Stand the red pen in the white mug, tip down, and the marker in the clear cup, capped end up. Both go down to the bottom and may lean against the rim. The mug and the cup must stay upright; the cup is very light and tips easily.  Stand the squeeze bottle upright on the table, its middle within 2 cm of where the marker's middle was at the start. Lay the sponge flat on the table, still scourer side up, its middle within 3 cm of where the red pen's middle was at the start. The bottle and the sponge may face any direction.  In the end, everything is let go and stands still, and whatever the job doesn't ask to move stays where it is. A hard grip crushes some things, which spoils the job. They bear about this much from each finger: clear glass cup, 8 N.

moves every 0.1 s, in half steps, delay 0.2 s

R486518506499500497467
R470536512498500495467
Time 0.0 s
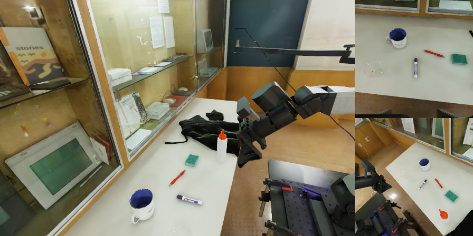C527 R544598364432570524533500594073

R455560518496500489481
R452584521493500483500
R450588520494502481500
R467566513494500486500
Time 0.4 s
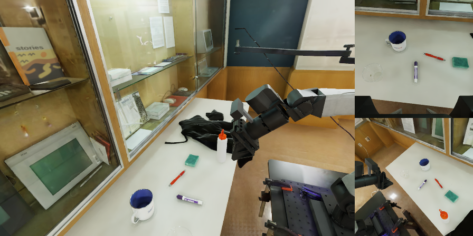C527 R537603367433570524533500594042

R466562515495502487500
R455560518496502489500
R447572523495502487500
R465568517494502486500
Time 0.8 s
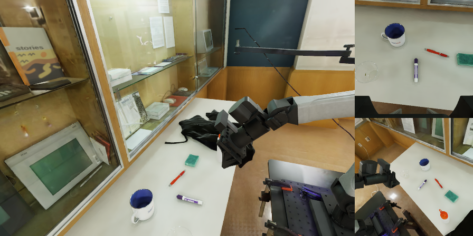C527 R530611370436574522533500594040

R465570517494502486500
R457566519494502488500
R447576523495502487500
R465570517495502487500
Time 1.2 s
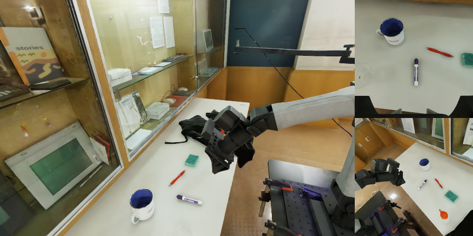C527 R522620373440577521533500594040

R465572517494502486500
R459570520495502487500
R450578525495502487500
R469574518495502487500
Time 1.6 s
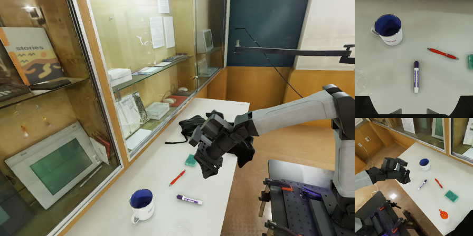C527 R514629376444581519533500594040

R469576518494504486500
R464576520494504486500
R456584523494504484500
R477580515493504483500
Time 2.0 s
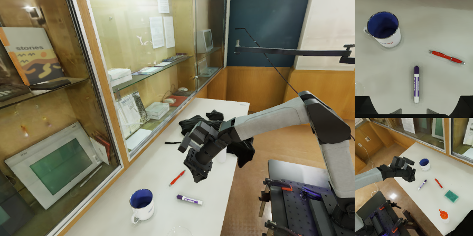C527 R506637379447583518533500594040

R481586515493504483500
R479584516493504483500
R473584518494504484500
R483584516494504484500
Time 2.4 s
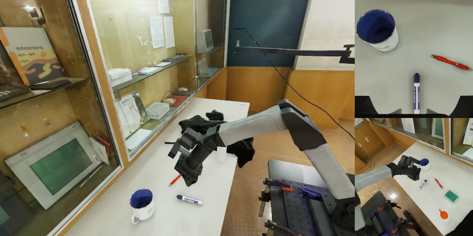C527 R499646382451585517533500594040

R497570512494504484500
R500562509495504487500
R500556509495504487500
R503558508495504487500
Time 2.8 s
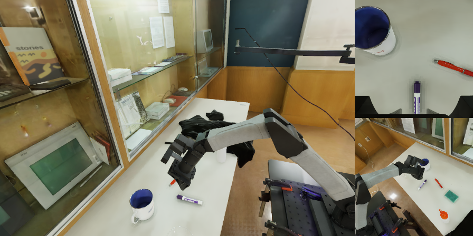C527 R494653383454587516533501594040

R508560506495504487500
R511560505495504487500
R513558506495504487500
R511556505495506487500
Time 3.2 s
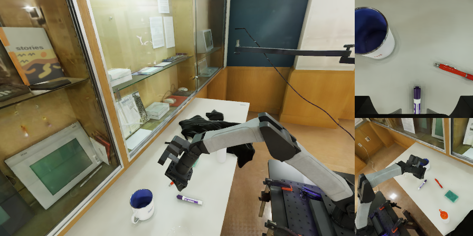C527 R492655384455588515533501594040

R513556506495506487500
R513554504495504487500
R518550504497504488500
R521546503496504489500
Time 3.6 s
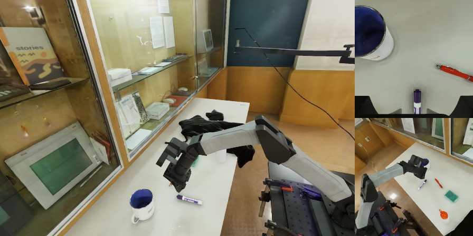C527 R490658385456588515534501594040

R521542503496504489500
R521544502496504489500
R521542503496504489500
R519540502498504490500
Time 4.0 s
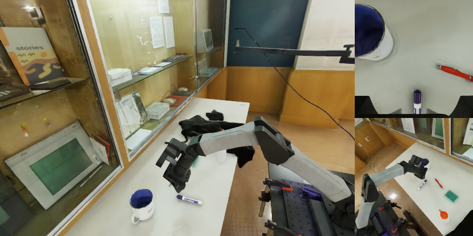C527 R490658385456589515534501594040

R517530502497504492500
R511514501
R507504499
R503502499
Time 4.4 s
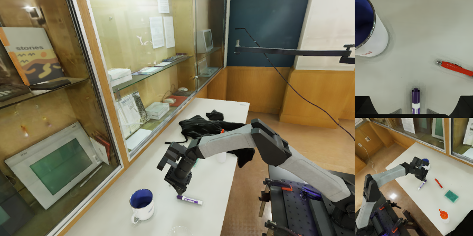C527 R492663385460590514535501594040

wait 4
R496520503
R490538506
R485546508
R477540511
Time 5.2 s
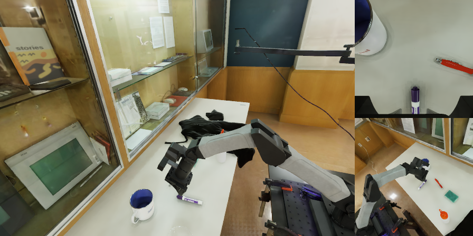C527 R493666385462591514536501593040

R468520516504500506500
R461508517504500511500
R464500516506500512500
R472502513505500509500
